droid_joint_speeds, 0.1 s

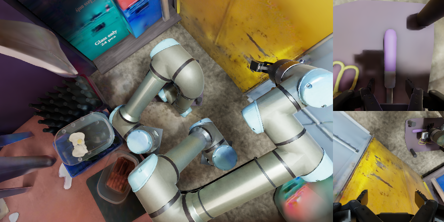R joints 45 -128 111 -96 -69 -40, 375 -258 742, 51 -1 -86, 1 100 0, 87. L joints 52 -34 133 -190 -90 -134, 385 71 66, 0 -1 -100, -99 -11 0, 62. Camera 86 10 1391, 10 10 -99, 17 -98 -9

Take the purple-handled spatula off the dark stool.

[0.00, 0.00, 0.00, 0.00, 0.00, 0.00, 0.00, 0.00, 0.17, -0.06, -0.11, 0.00, 0.00, 0.29]
